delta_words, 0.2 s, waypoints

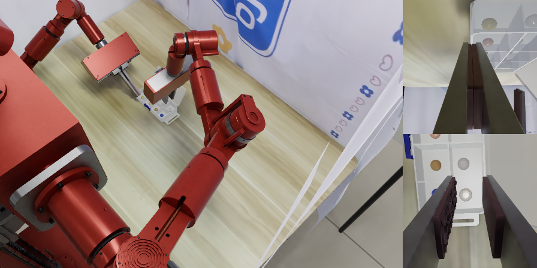R -100 962 701, -17 97 19, 75 -1 67, 18. L -203 988 740, 56 60 -57, 73 -2 68, 0. Camera 1024, 0 86 51, 100 0 0

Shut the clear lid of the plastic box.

R up 10 away 10 tipaway 1 cw 1 tipleft 1 close 2 L left 3 down 4 tipaway 1 tipleft 2
